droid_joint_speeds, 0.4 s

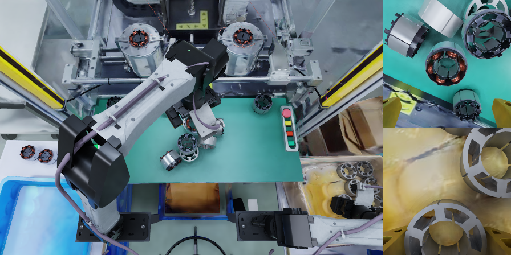R joints -90 141 58 -2 -23 -77, 65 -563 39, 39 -7 -92, -22 -98 -2, 60. L joints -38 114 101 -77 0 112, 302 -3 344, 1 -1 -100, -50 86 -1, 85. Camera 45 -3 944, 34 1 -94, -1 -100 -1

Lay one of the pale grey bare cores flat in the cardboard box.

[0.00, 0.04, 0.02, 0.03, 0.00, 0.00, 0.79, 0.00, 0.00, 0.00, 0.00, 0.00, 0.00, 0.09]
